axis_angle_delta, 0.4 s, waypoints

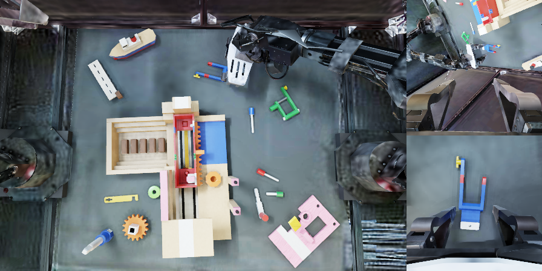R 276 -66 47, 4 20 -98, 98 -18 1, 60. L 193 232 399, 7 -72 -69, 33 67 -66, 61. Camera 0 1 699, 12 0 -99, 1 -100 0

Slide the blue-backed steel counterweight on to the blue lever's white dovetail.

right position: 2.3 -12.1 1.7; rotation: -0.43 -0.03 0.90 24.5; gripper: 6.1
left position: 3.7 -6.8 -6.0; rotation: 0.15 0.80 0.59 29.2; gripper: 6.1
